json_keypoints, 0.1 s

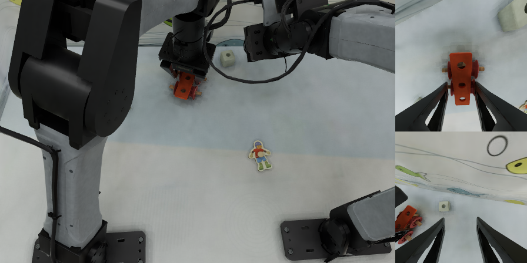R 399 -125 98, 59 11 -80, 17 -99 -2, 56. L 359 35 46, 1 2 -100, -36 -93 -2, 49. Camera -8 50 574, 40 -5 -92, -7 -100 3
{"right": {"points": [328.5, -138.4, 194.4, 392.4, -87.4, 98.7, 405.1, -162.5, 97.5]}, "left": {"points": [357.7, 32.3, 165.8, 346.3, 2.8, 45.1, 370.7, 67.1, 46.7]}}

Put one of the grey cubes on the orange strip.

{"right": {"points": [337.1, -113.9, 180.0, 403.3, -61.4, 86.7, 417.5, -136.0, 85.6]}, "left": {"points": [350.2, 47.4, 212.2, 345.1, 14.2, 92.0, 367.4, 79.2, 92.7]}}
